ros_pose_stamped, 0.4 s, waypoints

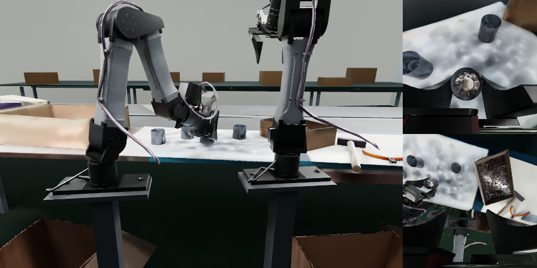R 269 -271 307, 47 1 -88, 3 -100 0, 87. L 300 -68 36, 72 -58 -38, -63 -78 0, 54. Camera -565 52 286, 96 -10 -27, -11 -99 0
right_pose: {position: {x: 0.2691, y: -0.2709, z: 0.3069}, orientation: {x: -0.970, y: -0.014, z: -0.242, w: 0.004}}
right_gripper: {position: 0.0870}
left_pose: {position: {x: 0.3002, y: -0.0683, z: 0.0365}, orientation: {x: 0.784, y: -0.277, z: 0.524, w: 0.183}}
left_gripper: {position: 0.0541}

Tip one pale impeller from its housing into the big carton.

right_pose: {position: {x: 0.2692, y: -0.2709, z: 0.3071}, orientation: {x: -0.970, y: -0.014, z: -0.243, w: 0.004}}
left_pose: {position: {x: 0.3005, y: -0.0687, z: 0.0456}, orientation: {x: 0.784, y: -0.279, z: 0.522, w: 0.185}}
left_gripper: {position: 0.0435}
